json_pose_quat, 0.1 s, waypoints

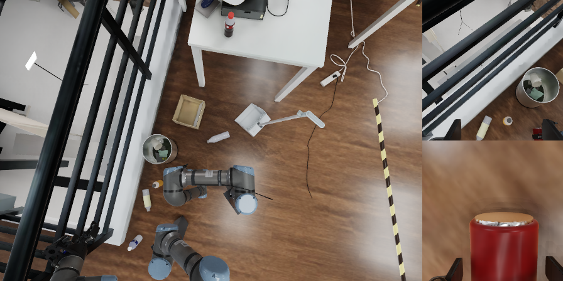R 305 14 32, -2 26 -97, 5 -96 -26, 87. L 374 338 976, 49 0 -87, 0 -100 0, 88. Camera 302 -260 1837, 8 -6 -99, -58 -82 0
{"right": {"position": [0.305, 0.014, 0.032], "rotation": [0.130, -0.991, -0.028, 0.005], "gripper": 0.087}, "left": {"position": [0.374, 0.338, 0.976], "rotation": [0.002, 0.967, 0.002, 0.254], "gripper": 0.088}}

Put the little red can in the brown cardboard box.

{"right": {"position": [0.305, 0.017, 0.027], "rotation": [0.131, -0.991, -0.027, 0.005]}}
